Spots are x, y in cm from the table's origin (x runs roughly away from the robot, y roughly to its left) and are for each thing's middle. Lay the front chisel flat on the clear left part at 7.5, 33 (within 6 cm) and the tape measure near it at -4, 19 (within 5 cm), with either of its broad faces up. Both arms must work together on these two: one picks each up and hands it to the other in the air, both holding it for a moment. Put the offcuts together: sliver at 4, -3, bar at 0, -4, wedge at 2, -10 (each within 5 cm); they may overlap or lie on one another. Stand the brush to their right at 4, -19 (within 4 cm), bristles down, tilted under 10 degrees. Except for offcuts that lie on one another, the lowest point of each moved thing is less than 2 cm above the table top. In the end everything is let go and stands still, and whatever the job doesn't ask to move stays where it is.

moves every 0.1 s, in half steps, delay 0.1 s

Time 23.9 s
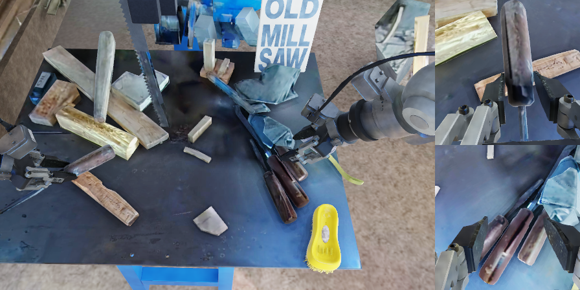C554 R533655355450581531554500584060e616556262 L424660345553575538559500419029e385578229

R561528542500522498505 L443522523500476500490
R541520527500514498500 L462516516500484500490e493522493
R539520527500512500508 L462516516500484500490e493524493
R550524536500518500508e497508506 L455516525500478498490
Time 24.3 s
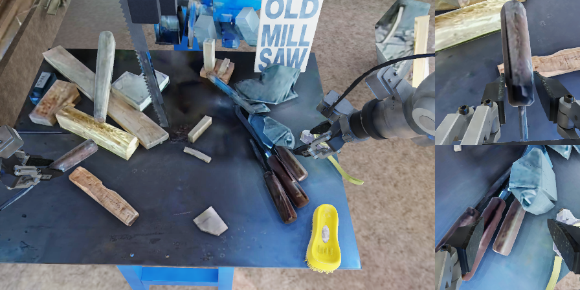C554 R542659362455581537563500577067e618559262 L414663349547575545569500428029e384580227

R561530542498522498505e497510508 L445518526500474500490
R541520525498514498500 L462514516500484500490
R539518527500512500507 L462516518500484500490
R550522534500516500507 L446520528500476500490
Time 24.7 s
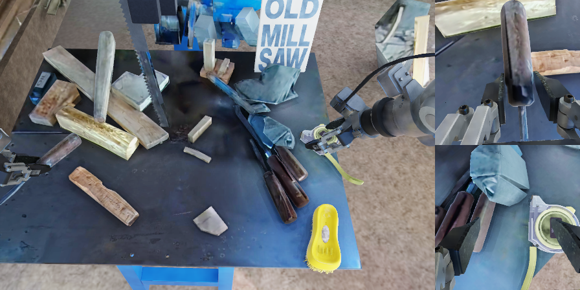C554 R551663368460581542572500569074e618561263 L405666353541575552579500439029e383583227

R554524535500518498505 L445522526500476500490
R536518522500512498500 L455526519500480500490e499518506
R519510512498508500500 L466528516500484500490e499518508
R515508508e489494505 L472526513500488500490
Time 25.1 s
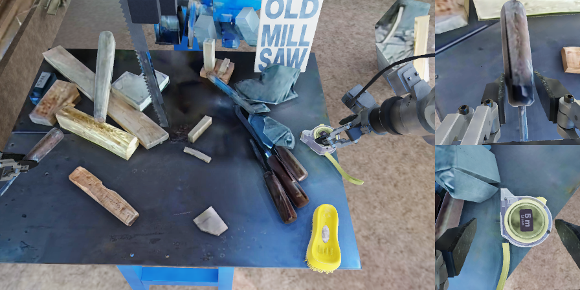C554 R559666374464582546578500562079e618564265 L395670358532575558588500452029e383585228

R511504507e487490505 L479520510498492500490
R509502505 L491518507
R505500505502502500500 L495518505500498502490
L496520503500496502490
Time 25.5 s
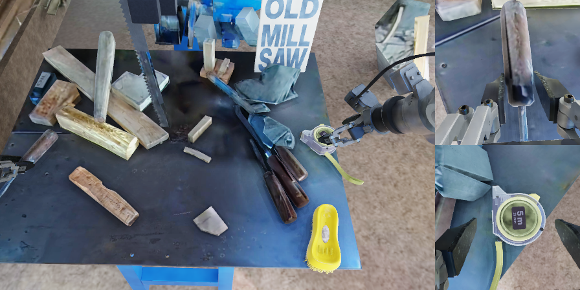C554 R561667375465582546579500561079e617563265 L391674360529575559590499457029e384586230

R502502498 L498516504
L502514502
R504502500500502500500e490490503 L500514502
Re488488503 L500516502
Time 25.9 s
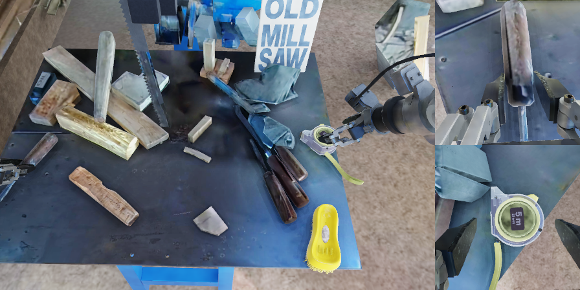C554 R561667375465581546580500560079e617563265 L390678360528575560591500458029e384587231

L502512502
L502506502
hold
hold
